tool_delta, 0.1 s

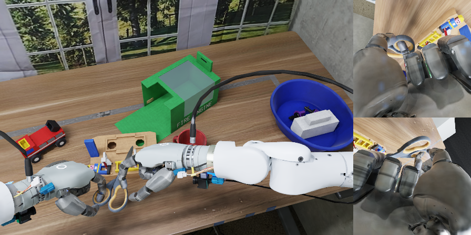R -107 645 290, -50 76 -41, 55 -9 -83, 22, tips -55 -146 232, -52 -176 233, -23 -143 136, -2 -144 133, 17 -151 126. L -179 691 279, 22 96 -16, 12 14 98, 5, tips -72 155 214, -73 169 216, -45 148 126, -24 150 123, -4 157 116. Camera 852, 0 79 61, 100 0 0

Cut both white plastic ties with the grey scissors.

R502503524499499501496t500499500i500501500 L500500500500500500495t500499500i500500500r500500500
